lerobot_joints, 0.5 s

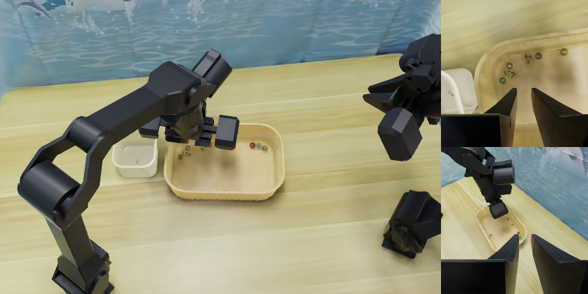R joints -8 48 91 -80 1 0, 120 -186 374, 55 57 -61, 72 -69 1, 13. L joints 4 99 74 -58 -5 -27, 248 77 89, 15 -4 -99, -32 -95 -1, 15. Camera -226 89 935, 47 -7 -88, -16 -99 -1
{"right_j1.pos": -8.4, "right_j2.pos": 48.3, "right_j3.pos": 91.0, "right_j4.pos": -80.3, "right_j5.pos": 1.2, "right_j6.pos": 0.4, "right_grip.pos": 15, "left_j1.pos": 3.8, "left_j2.pos": 98.8, "left_j3.pos": 74.2, "left_j4.pos": -57.6, "left_j5.pos": -4.7, "left_j6.pos": -26.5, "left_grip.pos": 17}

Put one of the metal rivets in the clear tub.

{"right_j1.pos": -8.9, "right_j2.pos": 49.5, "right_j3.pos": 91.0, "right_j4.pos": -80.3, "right_j5.pos": 0.7, "right_j6.pos": 0.3, "right_grip.pos": 17, "left_j1.pos": 4.8, "left_j2.pos": 105.6, "left_j3.pos": 78.4, "left_j4.pos": -57.8, "left_j5.pos": -2.3, "left_j6.pos": -19.7, "left_grip.pos": 16}
